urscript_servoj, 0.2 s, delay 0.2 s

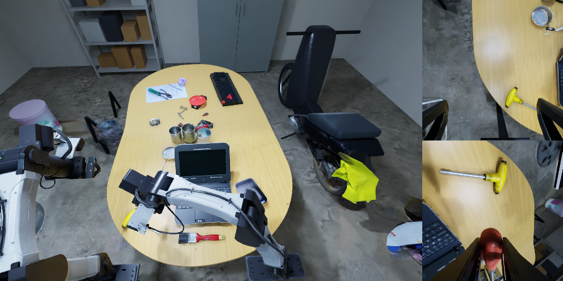R joints 69 119 117 -61 5 -95, 196 154 201, 25 40 -88, 24 86 46, 25. L joints 13 77 99 -84 6 12, 274 358 318, 48 1 -88, 0 -100 -1, 98. Camera -110 -66 873, 67 -3 -75, -5 -100 0
servoj([1.1998, 2.0683, 2.0456, -1.0672, 0.0894, -1.6518]) # right
rq_move(189) # right
servoj([0.2356, 1.3374, 1.7278, -1.4704, 0.1016, 0.2064]) # left
rq_move(0) # left

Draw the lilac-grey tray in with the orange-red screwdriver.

servoj([1.1870, 2.4473, 2.2493, -1.2540, 0.1894, -1.9475]) # right
rq_move(255) # right
